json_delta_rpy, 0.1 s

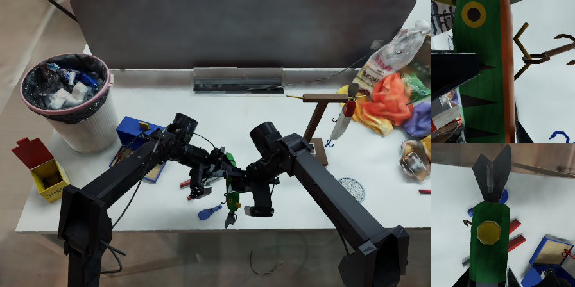R 346 -37 151, -3 50 -87, -15 85 50, 24. L 397 -19 151, -7 -85 -53, 9 52 -85, 35. Camera -1 6 867, 57 2 -82, 5 -100 1

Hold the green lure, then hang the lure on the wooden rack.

{"right": {"position": {"x": -0.1, "y": -1.0, "z": -0.5}, "rotation": {"roll": -0.2, "pitch": 0.1, "yaw": -0.1}, "grip": 0.00}, "left": {"grip": 0.00}}
